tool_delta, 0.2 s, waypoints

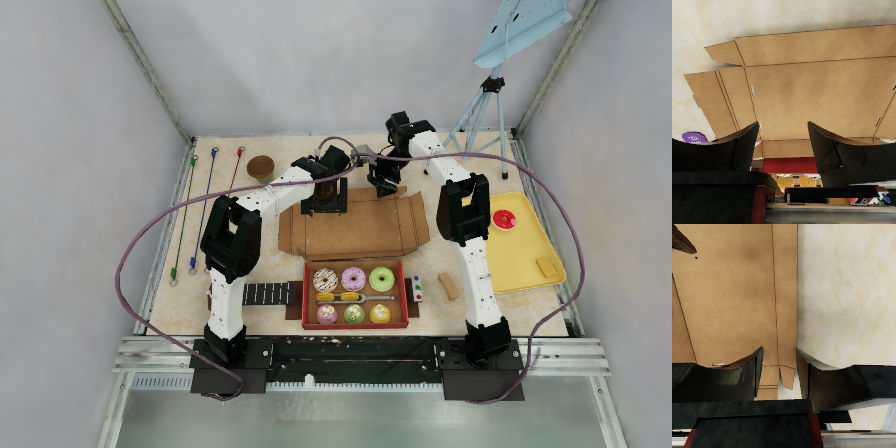R 89 895 636, -58 82 -1, 1 2 100, 49. L -69 882 544, 1 93 37, 100 0 -1, 76. Camera 960, -4 87 50, 100 4 0

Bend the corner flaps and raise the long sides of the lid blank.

R502504501499502498501 L498498504501500499499
